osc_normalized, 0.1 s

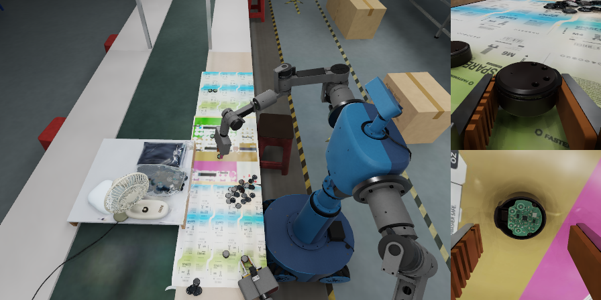R 555 -251 36, 14 5 -99, -34 94 0, 45. L 423 308 15, 42 -88 -22, -90 -44 0, 29. Camera 498 597 1124, 2 -63 -78, -100 -3 0

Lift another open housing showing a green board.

[-0.003, -0.007, -0.022, 0.005, 0.002, 0.010, -0.33, 0.000, 0.000, 0.000, 0.000, 0.000, 0.000, 0.48]
